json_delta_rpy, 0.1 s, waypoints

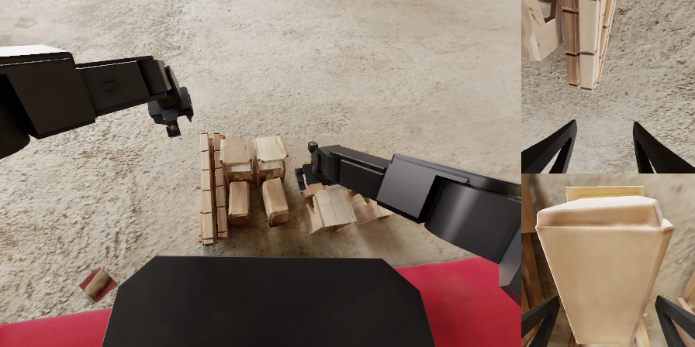R 557 -159 82, 1 0 -100, 19 -98 1, 94. L 673 256 252, 17 0 -99, -28 96 -5, 55. Base. Camera 217 23 762, 49 0 -87, 1 -100 1

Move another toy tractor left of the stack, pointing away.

{"right": {"position": {"x": -2.0, "y": 4.0, "z": 0.0}, "rotation": {"roll": -0.2, "pitch": 0.6, "yaw": 0.1}, "grip": 0.95}, "left": {"position": {"x": 0.0, "y": 2.0, "z": 0.0}, "rotation": {"roll": 0.3, "pitch": 0.0, "yaw": 0.0}}}
